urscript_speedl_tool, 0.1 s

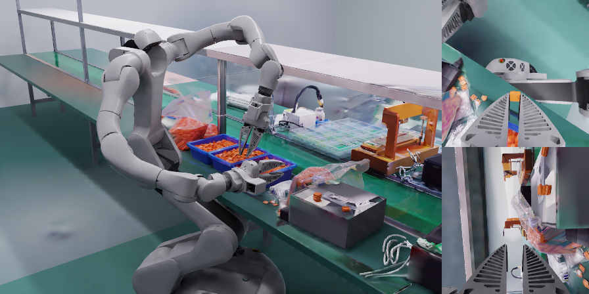R 211 652 1562, 80 5 60, -6 100 0, 31. L 93 651 1717, -30 95 -10, -89 -24 38, 20. Camera 869, 0 34 94, 100 0 0

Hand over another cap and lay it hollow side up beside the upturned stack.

speedl(in_tool([-0.223, 0.084, -0.057, 0.99, 0.25, 1.22]), a=5) # right
rq_move(184) # right
speedl(in_tool([0.016, 0.003, -0.041, -0.06, 0.15, -0.29]), a=5) # left
rq_move(217) # left
